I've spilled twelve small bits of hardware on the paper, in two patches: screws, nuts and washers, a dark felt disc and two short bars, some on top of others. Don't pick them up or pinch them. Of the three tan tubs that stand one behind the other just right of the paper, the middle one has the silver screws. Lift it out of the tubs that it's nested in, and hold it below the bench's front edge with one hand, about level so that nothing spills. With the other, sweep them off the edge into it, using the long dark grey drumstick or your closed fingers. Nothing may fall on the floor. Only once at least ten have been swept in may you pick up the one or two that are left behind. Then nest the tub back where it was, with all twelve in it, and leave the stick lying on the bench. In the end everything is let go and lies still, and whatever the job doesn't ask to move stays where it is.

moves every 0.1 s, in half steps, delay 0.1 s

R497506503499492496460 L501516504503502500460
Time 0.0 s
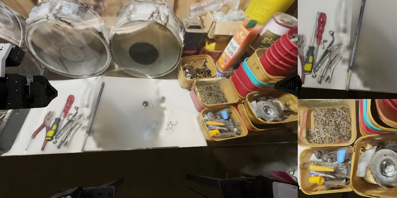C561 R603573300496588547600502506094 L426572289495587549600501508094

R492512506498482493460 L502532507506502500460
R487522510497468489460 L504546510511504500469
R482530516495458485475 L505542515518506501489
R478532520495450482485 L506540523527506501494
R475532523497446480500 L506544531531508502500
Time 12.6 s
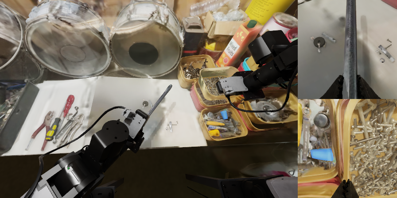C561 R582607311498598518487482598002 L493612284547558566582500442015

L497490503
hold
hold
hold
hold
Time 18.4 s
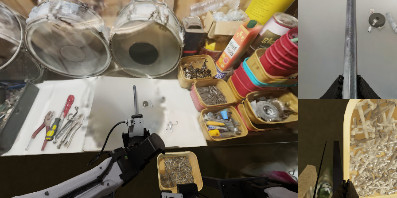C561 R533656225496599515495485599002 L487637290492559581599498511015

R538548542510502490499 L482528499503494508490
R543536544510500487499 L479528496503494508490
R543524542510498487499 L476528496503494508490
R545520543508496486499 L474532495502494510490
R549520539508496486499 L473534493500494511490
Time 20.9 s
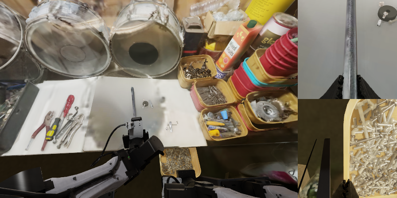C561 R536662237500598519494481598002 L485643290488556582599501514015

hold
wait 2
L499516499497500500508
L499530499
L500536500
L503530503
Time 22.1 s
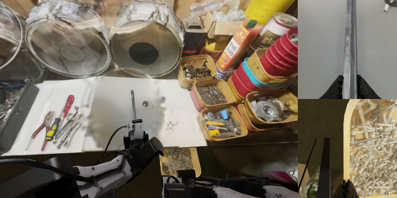C561 R536662237500598519494481598002 L484649290486557581599504514015

L506508500496502493500
L507508501493506493500
L510508501493510493500
L514508500491518495500
L518508498490528496500
L523508497490538496500
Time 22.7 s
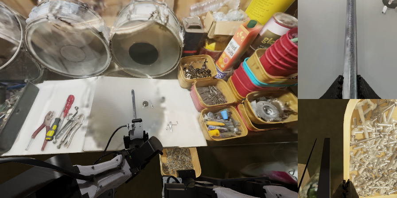C561 R536662237500598519494481598002 L484649290489557581599502513015

L530508495489546497500
L535508492489552500500
L539508491489556500500
L542508488489560500500
L544508484489562500500
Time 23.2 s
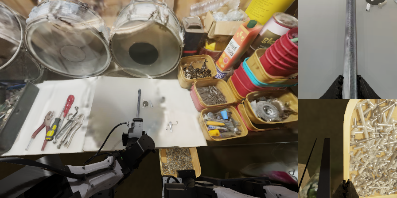C561 R536662237500598519494481598002 L486649291504559581600501494015

L545508479490564502500
L545508476490564502500
L546508475490566502500
L545508471490566502500
L545508468490566502500
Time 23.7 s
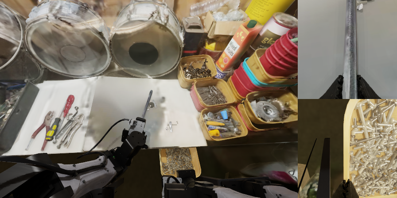C561 R536662237500598519494481598002 L490649291524561576595501469015

L543508464490566502500
L542508460492568503500
L542508457492568503500
L539508454492566503500
L537508453490566502500
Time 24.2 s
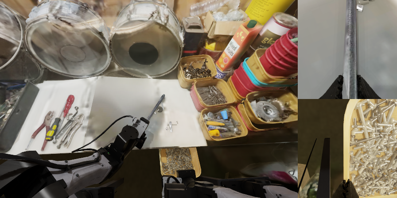C561 R536662237500598519494481598002 L494649290542563565583502444015

L536508451490566502500
L534508450490566502500
L534506447490568502500
L533508446489568503500
L531506444489566503500
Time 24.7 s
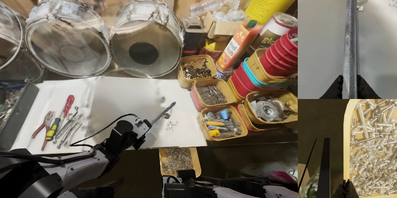C561 R536662237500598519494481598002 L497649288557564551565503424015

L527506443489566503500
L524506443490564502500
L521506440489564500500
L520506439489564500500
L519506440489564500500
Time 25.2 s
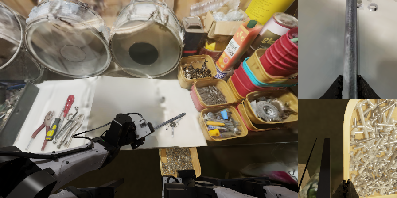C561 R536662237500598519494481598002 L499649284566567533541504409015

L514506439489564500500
L510506438487562499500
L509506436489562497500
L504504435487560496500
L501504432484560496500
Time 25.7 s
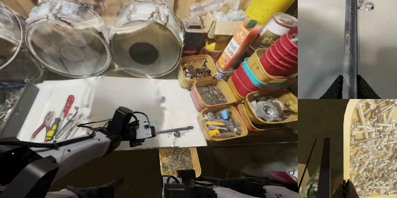C561 R536662237500598519494481598002 L502649281571569513512507401015

L497506431484558496500
L496506429483558498500
L491506425482556496500
L489506425480552498500
L484506427479546499500
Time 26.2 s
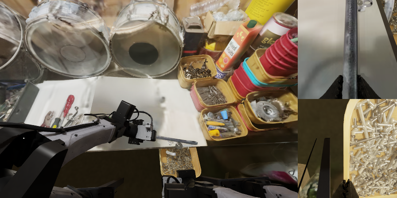C561 R536662237500598519494481598002 L503649279571570494482509402015

L483506431477538500500
L482506435477530500500
L483476440477520500500
L483444445477514500500
L477406469479498499500
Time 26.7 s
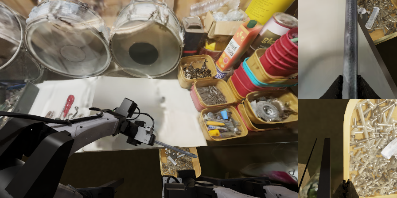C561 R536662237500598519494481598002 L502649274568571480466506406015

L474370498487484496500
L468364528494468492500
L463380536491458492500
L457402536484450493500
L457410539484448493500
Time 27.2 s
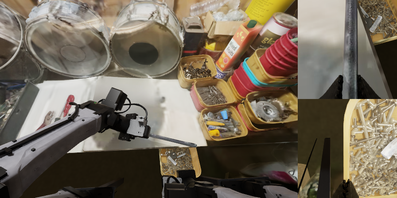C561 R536662237500598519494481598002 L495632279569572491481506402015

L460406545487448493500
L463400550491446492500
L463400550493446490500
L461402549493446490500
L468412542494454492500
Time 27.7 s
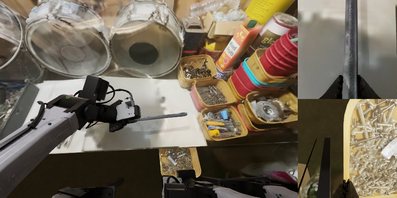C561 R536662237500598519494481598002 L485619290568573513516503401015

L475420534496462490500
L488440516497476492500
L494454503498488490500
L501460496501496490500
L504460496503500489500
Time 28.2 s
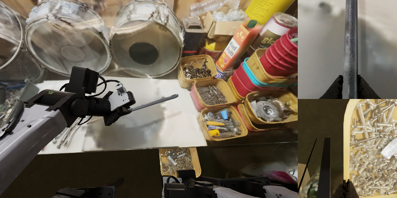C561 R536662237500598519494481598002 L480613296563574524536500407015

L506460497504500490500
L506460497504502490500
L508462497504502490500
L508472497504504490500
L508486494500504492500
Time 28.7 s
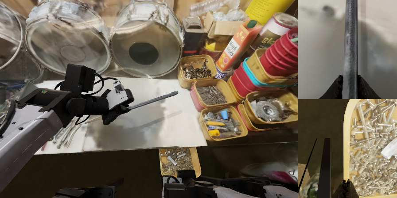C561 R536662237500598519494481598002 L480609296564572526537501407015

L507496496500502494500
L506498497
hold
hold
hold
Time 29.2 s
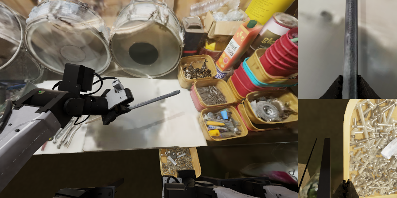C561 R536662237500598519494481598002 L481608295566570525536499407015

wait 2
L500504500
L500504500
L499504501
L500504500
R501498470 L499518504
R503498442 L499530507
R504468438 L496534510
R505440446 L496534513
R504418467501510501499 L496534516
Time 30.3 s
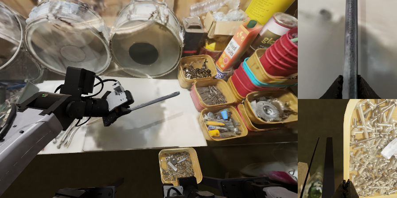C561 R537662230500598519491481598002 L481610295566570526536500407015

R495398482501510504499 L496540516499502499500
R497392489501506504499 L493546516
R506392500 L493548516
R513420501 L495538514
R517420505 L496536513
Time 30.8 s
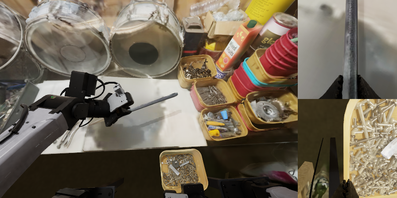C561 R535646227498598518494482598002 L480616297567570525537498407015

R516414507 L496540516504502499500
R511394508 L495550514
R506412506 L495542511
R509412514 L493540516
R519412521 L495538517
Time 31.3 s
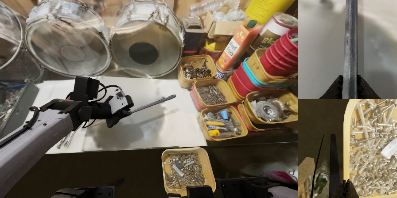C561 R536632227499598518494482598002 L480622298567569526538498407015

R522398526 L495548517
R515414520 L495542511
R520422534 L495540511
R531428549 L493542513501504499500
R537422563503494500499 L493550513
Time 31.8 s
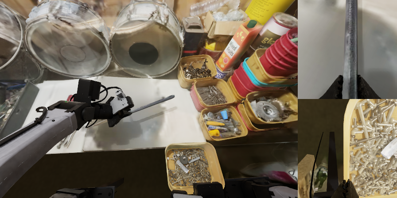C561 R538620231500598518496482598002 L480627300567569527538499407015

R526434545503492503499 L495542509
R528446549503488503499 L495540509
R528460560503488503499 L495540511504504499500
R533462579503490503499 L495550511
R522464555503490506499 L494544506
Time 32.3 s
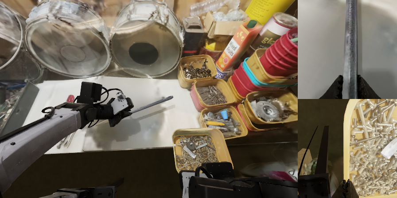C561 R544613243503598518497482598002 L479633301568568527538499407015

R521468553503486506499 L496534507
R521470559502484507499 L496528507
R523470577503486508499 L494532506
R512470556504488510499 L496532501
R504470554504484513499 L494534500
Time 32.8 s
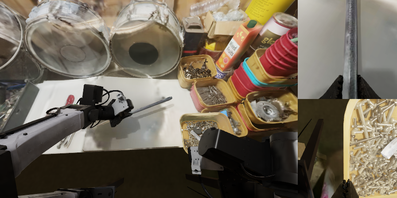C561 R552611257506598517497483599002 L479637303568568527538499407015

R504468562505482515499 L496534501
R507466582505486515499 L494538503
R497466567509488517499 L494534500
R487468565509484517499 L494532500
R489474572507482515499 L496530499
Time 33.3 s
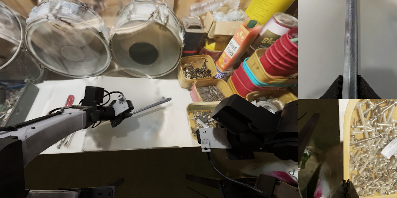C561 R559610268507599516494485599002 L479640303568568527538499407015

R495472592507486515499 L496532499
R487474577509488517499 L496530496
R483474578510486518499 L496530496
R485472585512484520499 L494530497
R492472601513486521499 L494532497
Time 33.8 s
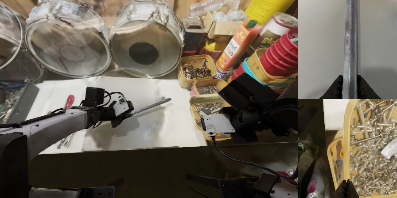C561 R565609279508599513491488599002 L479642304568568528538500407015

R486472587515488520499 L496530496
R489472587516488521499 L496528496
R495472589516488521499 L496530496
R502472599516488521499 L496532496
R513474604519490518499 L496534493
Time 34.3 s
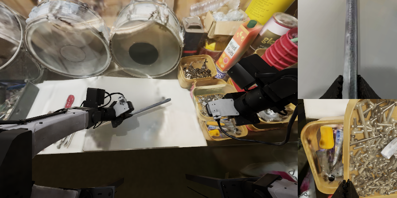C561 R572608290507599510490490599002 L479644304568567528538500407015

R515474606519488518499 L496534493
R513474602520488519499 L496532496
R513472599520488519499 L496534496
R512472595520488519499 L496536496
R494472578522490518499 L494532494
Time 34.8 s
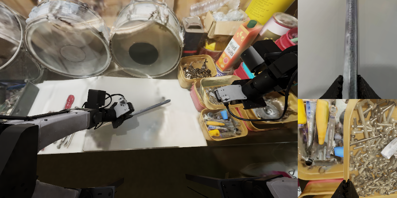C561 R582608303506599509490491599002 L479646304568568528538500407015

R488474558520492514499 L496526493
R480476544520494514499 L496522496
R477476539519494512499 L496520496
R478474540520496514499 L496522493
R478474540520496514499 L496522493
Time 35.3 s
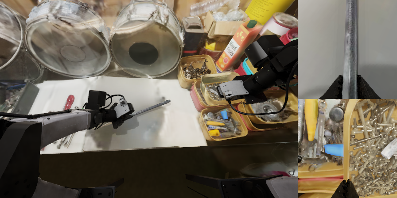C561 R584608307504599510487490599002 L479648304568567528537500407015

R480476539519498512499 L496518493499504499526
R481482534516498512499 L499510496499502499526
R483488523511498508499 L499506496500502500515
R489496512506498506499 L500504497
R496498504 L500504497
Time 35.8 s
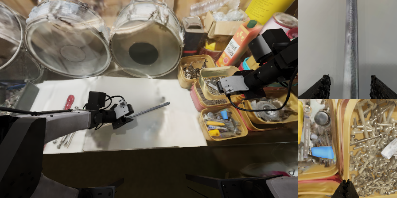C561 R582606311500598518487482598002 L478649304569567527536500407040

L500504497
R500520500 L494480494
R503542500 L489458495
R503564497 L487432490
R504578490 L491406492
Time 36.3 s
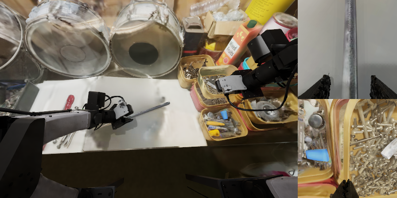C561 R581608313498598519486480597002 L477649303569567526536499407040

R504572487 L500388494500500500500
R503560494 L504384493499500501500
R501538499 L504418490
R501530499 L508422483492500503500
R501528496 L509420479490498504500
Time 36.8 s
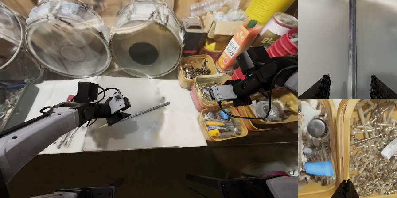C561 R581619312499599517486483598002 L476632303569567528536503407040

R501526496 L510428484493498504500
R501530496 L508414486496498504500
R500532497 L507410484494496506500
R500530497 L505428486492494506500
R500522497 L505426483494494506500
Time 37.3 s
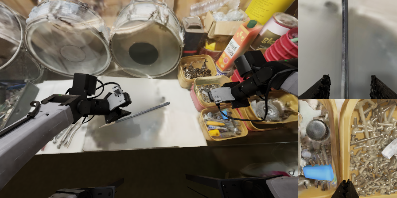C561 R582623311499599517486483598002 L479620301569567525533501406040

R500516497 L502430483493492507500
R499514499 L501444484493492507500
R499514499 L497456489496492507500
R499514499503502500523 L496472490496492507500
R499510499503502500523 L494478492496494507500
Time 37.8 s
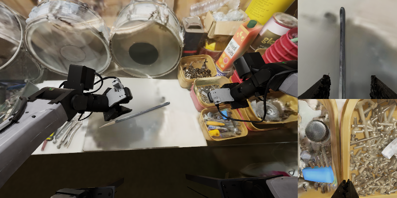C561 R582624312499598518486482597005 L480613300569568524534500406040

R500504494500502500516 L496476496499494507500
R504508479493502499500 L496474499500494506500
R504508479490502499500 L497476500501494504500
R504508479490502499500 L496484499
R504488476490502499500 L499494499
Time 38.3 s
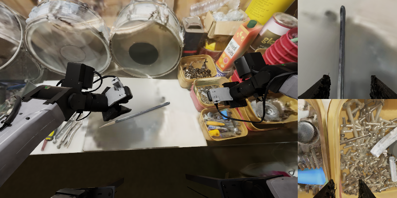C561 R581624314498597523486477596023 L480610299567570525536500407040

R504466473490502499500
R504436476490502499500
R504414479491500497500
R504424476490500499500
R506438467486500497500
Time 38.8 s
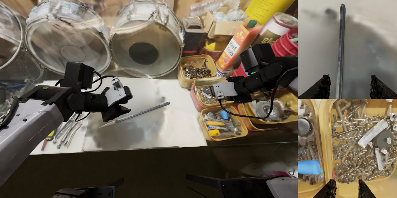C561 R581615316497596526487474595024 L479610299566571525537499407040

R509452462482500496500
R506454467482500496500
R505464469482500496500
R505478469482500496500
R508490469479500496500
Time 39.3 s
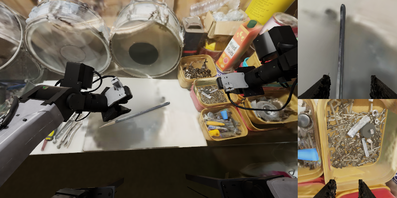C561 R581603316497596528487472595024 L479610299566571525537499407040

R508494472479500496500
R507492476482500496500
R505496477482500496500
R504500479480500495500
R505502480480500495500
